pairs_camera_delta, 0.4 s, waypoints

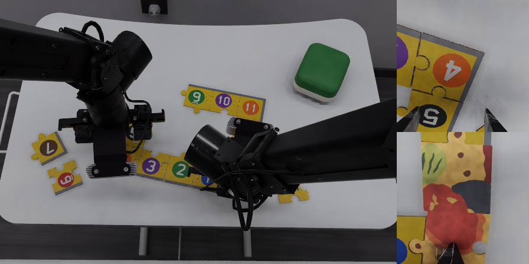R 70 90 727, 2 15 99, 98 20 -5, 0. L -144 12 740, -3 43 90, -100 6 -6, 54. Camera 711, 2 -42 -91

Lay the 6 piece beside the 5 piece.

R: position x=+7 y=+10 z=+5 rotation rx=-2.0 ry=+0.7 rz=+0.3 | L: position x=-48 y=+22 z=-20 rotation rx=+1.5 ry=-20.0 rz=-43.9 grip=+10
